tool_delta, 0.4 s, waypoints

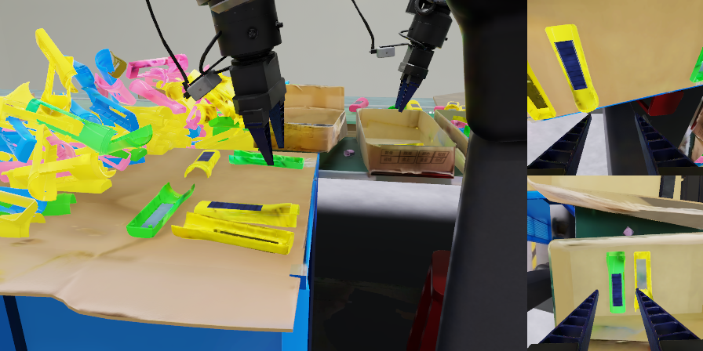R 352 167 1068, -33 94 5, 14 0 99, 55. L 16 167 622, 16 98 12, 28 -16 95, 64. Camera 261, 0 32 95, 100 0 0

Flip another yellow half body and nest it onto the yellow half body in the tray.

R500500500500500500501 L517448489518515487501
